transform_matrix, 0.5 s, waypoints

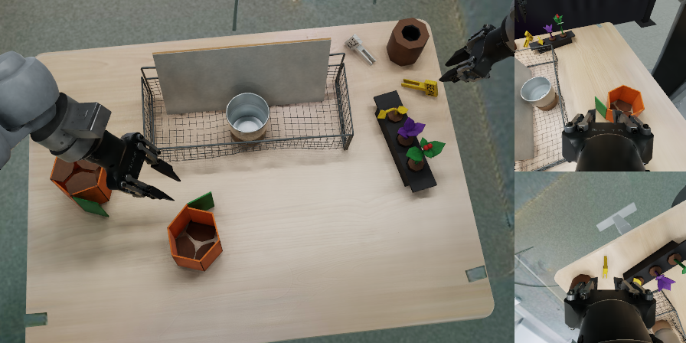R 592 -349 95, 19 31 -93, -86 51 0, 31. L 415 149 131, -22 -57 -79, -93 36 0, 33. Camera 100 46 1077, 33 -4 -94, -11 -99 0
right matrix: -0.476 -0.860 0.185 0.592 -0.803 0.511 0.306 -0.349 -0.358 -0.003 -0.934 0.095; gripper: 0.031
left matrix: -0.287 -0.932 -0.220 0.415 -0.739 0.361 -0.569 0.149 0.610 0.000 -0.792 0.131; gripper: 0.033

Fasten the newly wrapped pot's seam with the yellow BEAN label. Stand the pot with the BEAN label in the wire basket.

right matrix: -0.487 -0.855 0.182 0.593 -0.798 0.519 0.305 -0.344 -0.355 0.003 -0.935 0.047; gripper: 0.030
left matrix: -0.248 -0.950 -0.191 0.402 -0.747 0.313 -0.586 0.126 0.617 -0.003 -0.787 0.104
